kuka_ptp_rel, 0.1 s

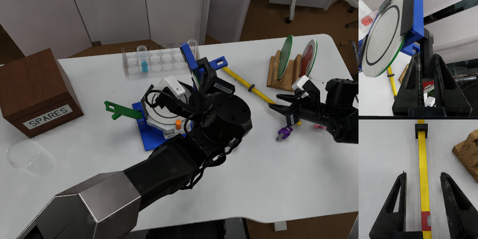R joints -11 132 -42 -46 41 -32, 440 -310 32, 67 54 -51, 63 -78 0, 37. L joints -58 126 -91 -16 45 -76, 392 -71 267, 96 -20 -21, 9 -49 87, 15. Camera 72 32 721, 45 -6 -89, -13 -99 0

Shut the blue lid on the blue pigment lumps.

R: GRIP(37.6)
L: PTP_REL {A1 1.47, A2 -2.98, A3 8.08, A4 -5.06, A5 -2.53, A6 0.88}
L: GRIP(12.4)
